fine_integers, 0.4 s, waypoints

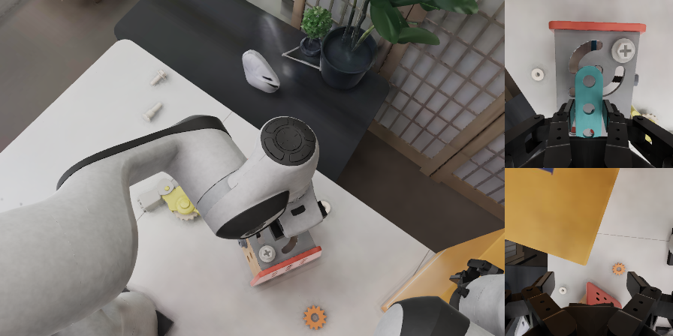R 329 -231 354, 8 0 -100, -100 -2 -8, 85. L 358 75 216, 0 0 -100, -84 54 0, 32. Camera 160 0 1019, 28 18 -94, 54 -84 0
32877,-23099,35358,-21982,21618,-911,8496,35772,7525,21627,-15108,27527,-15,3242

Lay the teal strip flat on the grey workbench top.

32877,-23099,35358,-21982,21618,-911,8496,36015,2958,20074,-14875,27668,-25,6
